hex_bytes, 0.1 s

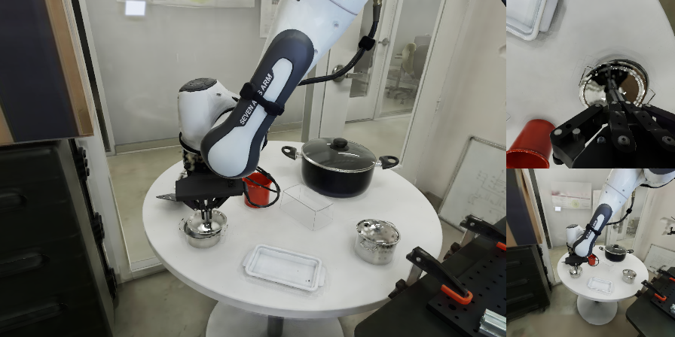R -107 448 619, -2 99 16, -98 1 -18, 2. Camera 519, 1 45 89, 100 -2 0

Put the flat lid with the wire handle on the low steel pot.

809812812800800800FE4
